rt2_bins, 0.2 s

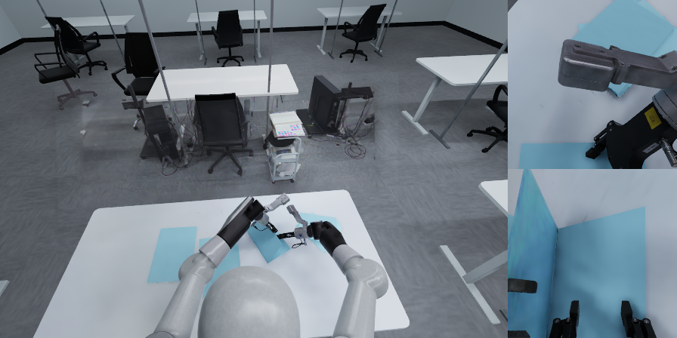R 575 -115 34, 23 72 -65, 47 -67 -58, 46. L 575 -96 121, 20 -39 -90, -83 -56 5, 25. Camera -45 -22 1183, 70 2 -71, 1 -100 -2

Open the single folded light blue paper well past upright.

0 128 129 128 128 128 128 91 124 133 130 128 128 128 167
